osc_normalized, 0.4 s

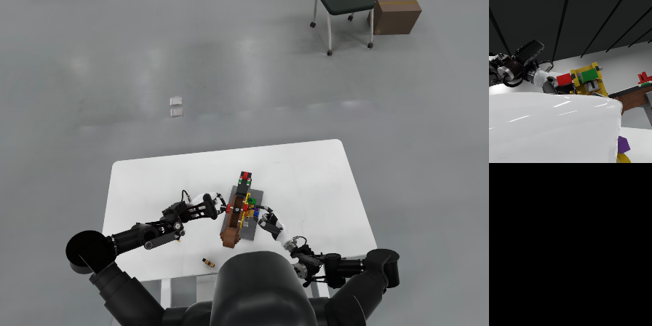R 355 -54 232, 38 78 50, 92 -25 -31, 44, tips -59 128 186, -68 188 196, -55 135 143, -77 133 138, -98 136 136. L 389 71 215, -21 -62 -76, 96 -27 -4, 20, tips 24 137 190, 30 176 202, 30 137 150, 52 135 148, 72 138 148. Camera 2 -7 1229, 50 -1 -87, -6 -100 -2

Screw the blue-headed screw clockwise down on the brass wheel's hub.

[0.014, 0.012, -0.003, -0.118, -0.373, -0.005, -0.14, 0.000, 0.000, 0.000, 0.000, 0.000, 0.000, 0.000, 0.000, 0.000, 0.000, 0.000, 0.000, 0.000, 0.000, 0.000, 0.000, 0.000, 0.000, 0.000, 0.000, 0.000, 1.00, 0.000, 0.000, 0.000, 0.000, 0.000, 0.000, 0.000, 0.000, 0.000, 0.000, 0.000, 0.000, 0.000, 0.000, 0.000]
